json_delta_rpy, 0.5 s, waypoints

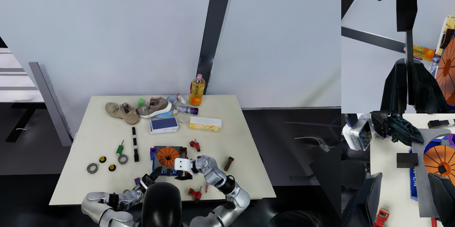R 239 -48 217, 5 66 -75, 99 7 12, 50. L 270 29 158, 71 -64 30, 11 -32 -94, 6. Camera -84 -17 987, 66 2 -75, 7 -100 3

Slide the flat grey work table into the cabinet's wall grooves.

{"right": {"position": {"x": 1.9, "y": -0.9, "z": 1.0}, "rotation": {"roll": 0.0, "pitch": -0.3, "yaw": -0.8}, "grip": 0.60}, "left": {"position": {"x": -1.1, "y": -1.1, "z": 1.1}, "rotation": {"roll": -0.1, "pitch": -0.3, "yaw": -0.3}, "grip": 0.00}}
